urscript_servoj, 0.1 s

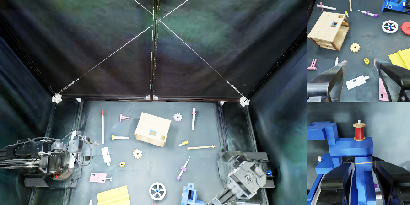R joints 39 22 10 -8 69 -37, -216 -160 35, 22 -7 -97, 17 98 -4, 26. L joints 8 -65 54 -1 44 8, 36 248 263, 9 -83 -55, -99 -5 -9, 46. Camera -214 21 1231, 45 -3 -89, 0 -100 3
servoj([0.6815, 0.3818, 0.1754, -0.1362, 1.1988, -0.6380]) # right
rq_move(142) # right
servoj([0.1470, -1.1334, 0.9371, -0.0167, 0.7766, 0.1459]) # left
rq_move(57) # left

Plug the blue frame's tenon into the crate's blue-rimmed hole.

servoj([0.6501, 0.2896, 0.1415, -0.2144, 1.3191, -0.4880]) # right
rq_move(192) # right
rq_move(60) # left
